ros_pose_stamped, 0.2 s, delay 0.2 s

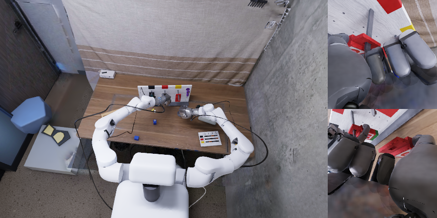R 596 -170 163, 71 7 -70, 11 -99 1, 42, tips -25 -138 238, -22 -186 238, -4 -138 138, 19 -142 130, 32 -145 124. L 704 -11 165, 86 9 -50, 10 -99 0, 42, tips -51 142 230, -50 193 231, -18 138 131, 4 142 127, 23 144 123. Camera -184 -41 1394, 54 2 -84, 7 -100 2
right_pose: {position: {x: 0.5964, y: -0.1698, z: 0.1625}, orientation: {x: -0.921, y: -0.050, z: -0.385, w: 0.018}}
right_gripper: {position: 0.0417}
right_thumb: {thumb_x: -0.0248, thumb_y: -0.1384, thumb_z: 0.2378}
right_index: {index_x: -0.0221, index_y: -0.1862, index_z: 0.2376}
right_middle: {middle_x: -0.0041, middle_y: -0.1380, middle_z: 0.1383}
right_ring: {ring_x: 0.0186, ring_y: -0.1419, ring_z: 0.1300}
right_little: {little_x: 0.0324, little_y: -0.1451, little_z: 0.1240}
left_pose: {position: {x: 0.7035, y: -0.0112, z: 0.1651}, orientation: {x: -0.865, y: -0.044, z: -0.499, w: 0.026}}
left_gripper: {position: 0.0420}
left_thumb: {thumb_x: -0.0514, thumb_y: 0.1422, thumb_z: 0.2302}
left_index: {index_x: -0.0499, index_y: 0.1930, index_z: 0.2313}
left_middle: {middle_x: -0.0184, middle_y: 0.1383, middle_z: 0.1307}
left_ring: {ring_x: 0.0042, ring_y: 0.1423, ring_z: 0.1272}
left_little: {little_x: 0.0225, little_y: 0.1445, little_z: 0.1231}

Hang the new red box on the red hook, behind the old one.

right_pose: {position: {x: 0.5963, y: -0.1699, z: 0.1624}, orientation: {x: -0.922, y: -0.050, z: -0.384, w: 0.018}}
right_gripper: {position: 0.0000}
right_index: {index_x: -0.0220, index_y: -0.1862, index_z: 0.2376}
left_pose: {position: {x: 0.7267, y: -0.0087, z: 0.1658}, orientation: {x: -0.864, y: -0.047, z: -0.500, w: 0.027}}
left_gripper: {position: 0.0000}
left_index: {index_x: -0.0498, index_y: 0.1929, index_z: 0.2313}
left_ring: {ring_x: 0.0042, ring_y: 0.1422, ring_z: 0.1273}
left_little: {little_x: 0.0225, little_y: 0.1446, little_z: 0.1230}
